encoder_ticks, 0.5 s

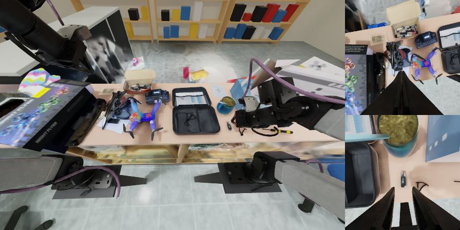R joints 0 51 26 -40 2 4, 202 -314 78, 42 -3 -91, -8 -100 0, 35. L joints -6 78 85 -72 2 4, 300 272 271, 42 -8 -90, -18 -98 0, 0. Camera -21 -3 458, 57 -2 -82, -2 -100 1
2052,2628,2341,1591,2070,2098,35,1976,2931,3012,1231,2067,2091,0

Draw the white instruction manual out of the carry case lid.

2074,2655,2563,1397,2081,2116,37,1825,3026,3002,1318,2043,2028,0
